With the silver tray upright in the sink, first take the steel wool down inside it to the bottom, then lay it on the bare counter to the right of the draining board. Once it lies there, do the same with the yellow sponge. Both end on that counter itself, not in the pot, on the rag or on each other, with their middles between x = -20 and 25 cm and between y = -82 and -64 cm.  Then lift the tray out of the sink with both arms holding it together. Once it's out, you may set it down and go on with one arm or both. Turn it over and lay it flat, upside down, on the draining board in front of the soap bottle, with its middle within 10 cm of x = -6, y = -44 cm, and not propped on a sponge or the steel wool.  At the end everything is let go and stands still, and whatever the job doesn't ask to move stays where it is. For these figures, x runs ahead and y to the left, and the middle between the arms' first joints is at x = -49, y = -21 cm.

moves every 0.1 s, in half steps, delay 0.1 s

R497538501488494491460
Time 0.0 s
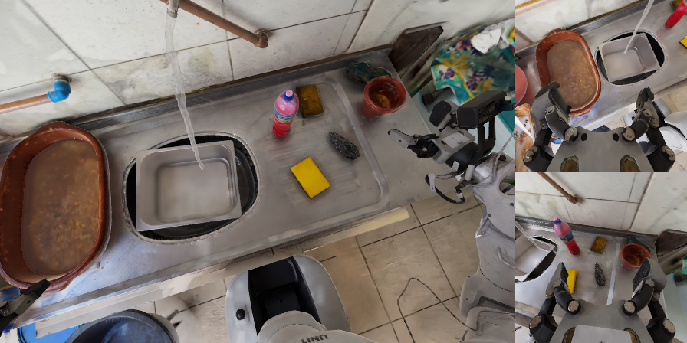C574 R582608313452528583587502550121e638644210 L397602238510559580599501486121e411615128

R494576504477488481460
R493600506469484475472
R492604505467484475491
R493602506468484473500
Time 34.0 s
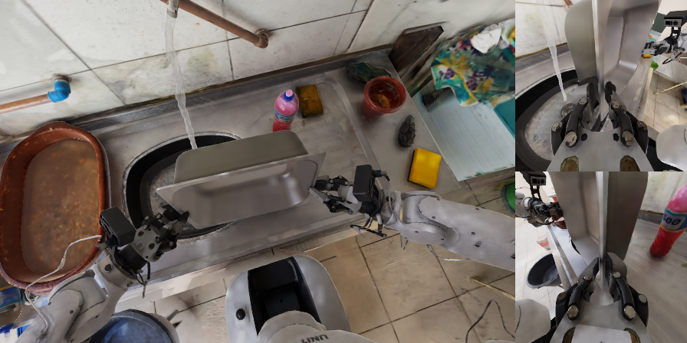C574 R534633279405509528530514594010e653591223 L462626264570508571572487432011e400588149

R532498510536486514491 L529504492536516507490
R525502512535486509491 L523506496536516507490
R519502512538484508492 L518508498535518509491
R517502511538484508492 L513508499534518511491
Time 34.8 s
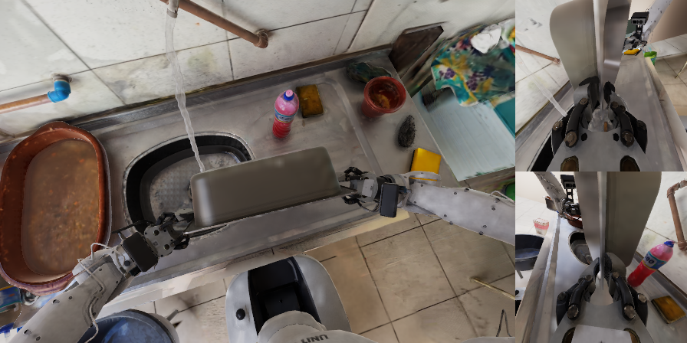C574 R542633280401487503507461592007e646588235 L470627261587489548548540422007e400584171

R512500509538486502494 L511504504537516516493
R513500511539488500494 L511504504536516518494e514488554
R515500512541488499495 L515504506536514518494e515486551
R517500513542488497495 L517502506535514520494
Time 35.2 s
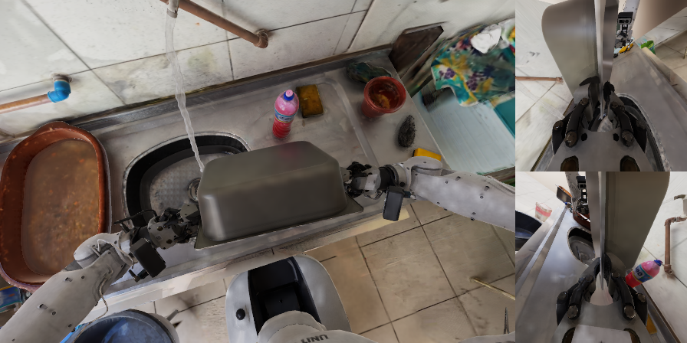C574 R545633281401489488498435576006e642587240 L473628261593490534532565432006e402583181

R518502515541490494496 L518508509535512520495
R520504516543492495496 L521510512538512519495
R521508519543496493496e506504496 L523518513536512518495
R523514519542500490497e511506489 L524522516534510517496
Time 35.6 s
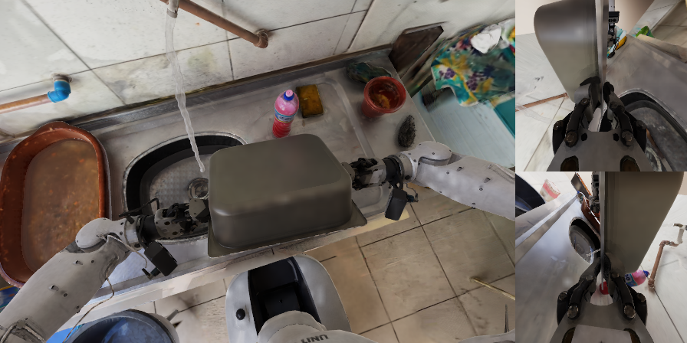C574 R549635283402498480490417555004e640586241 L476630263597496525517583447005e405582188

R526518523540502490497 L530528518534510517496
R529520524541504488497 L532532518533510519496e528494551
R536526529542504486497 L537538521531508520497e533490553
R540530530540504485497 L541546522530508522497
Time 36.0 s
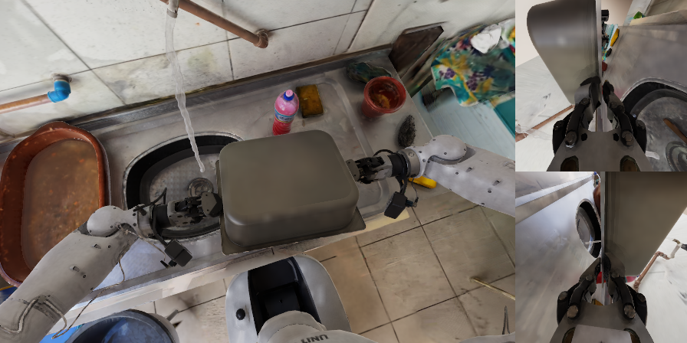C574 R556642287403515482481405524004e643586239 L483638268598507519498596473004e410582198

R553540540538504480497 L556552528526506523497
R568548545535504477497 L569558533519504524497
R579552551528504477496 L580562537515504523497
R581552552524504477496 L583564540512504519497
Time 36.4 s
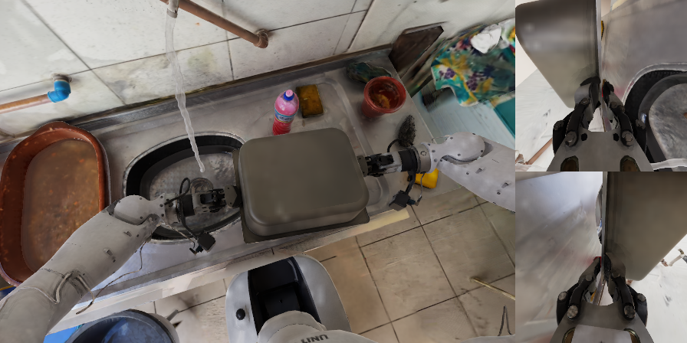C574 R569652295407534490466406500006e644586238 L495650276596522519480597490005e419582210

R574562547517504477495 L575574533506504517496
R565568542515504478495 L567580528504502519496e570520557
R542566529510502480495 L544574515500502517496e558516544
R523560517504502484494 L524568505497502514495
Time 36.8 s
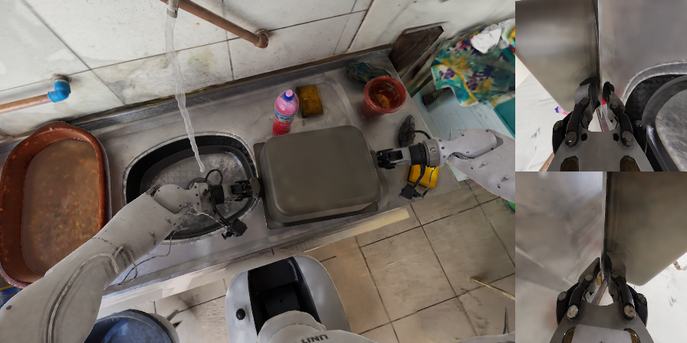C574 R582665303413550496451413490007e641588241 L508664283592534519467594494006e430585220

R509544510501500492494 L510554502496500509495
R505534504500500494494 L508540497497502507495
R500516504 L504520495
R499502504 L502510494
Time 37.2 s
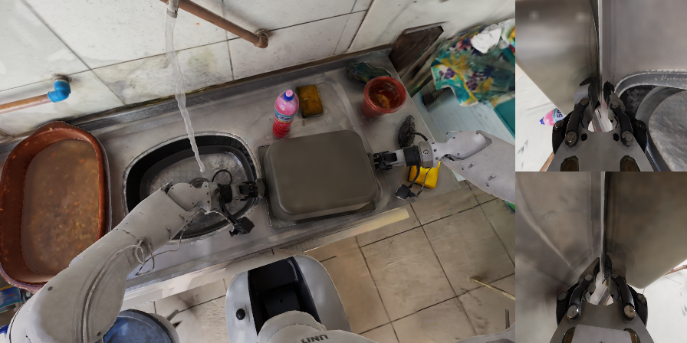C574 R583672304416554496447416490007e639589243 L509671284590539518462592493006e435588223

R499498504 L502504494
R499498504 L502504494
R499498504 L502504494
R499498504 L502504494
R499498504 L501504496
L501504496
hold
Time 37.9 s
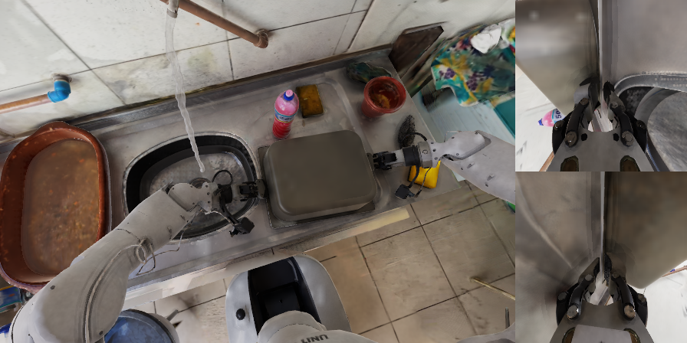C574 R583672304416554496446416490007e639589244 L509672283590539518462592493006e435588223

hold
hold
L498496499498500499514
L496494499500500500510
R503498499500500500514 L491490501500498500514
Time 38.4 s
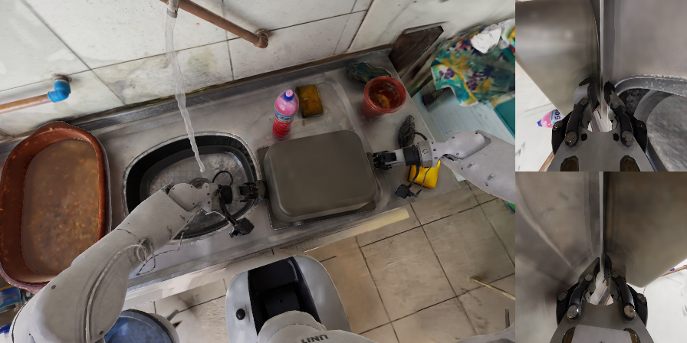C574 R583672304416554497447416490007e639589244 L509672282590539517461592492016e435588223

R505496498500500500509 L487486501500498500508
R509492499500500500514 L480482501503498499513
R514492497498498499508 L478478500503500499509
R520490497498500499513 L472468496500500500516e492468493
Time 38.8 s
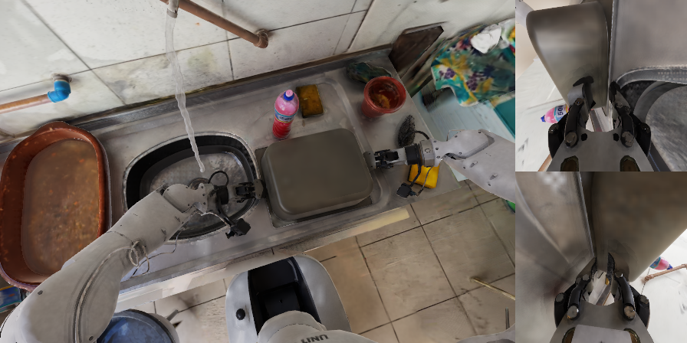C574 R585670304416554497447416489022e639588243 L506670282590539517462592493030e433584221

R524488498500500500509 L469454497500498500512e488456487
R531472497500500500516 L469446497502500501517
R535460498498500499513 L473442498502500501512
R530450499498500499518 L482450502500498500511
